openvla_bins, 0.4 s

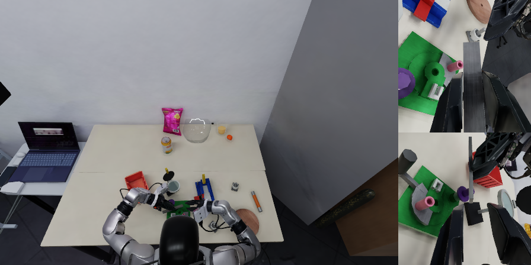R -53 354 947, -90 13 41, -21 -97 -15, 24. L -126 362 954, 84 44 31, 30 10 -95, 20. Camera 1089, 2 -65 -76

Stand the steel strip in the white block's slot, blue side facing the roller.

117 131 136 130 125 130 77 128 128 128 128 128 128 0
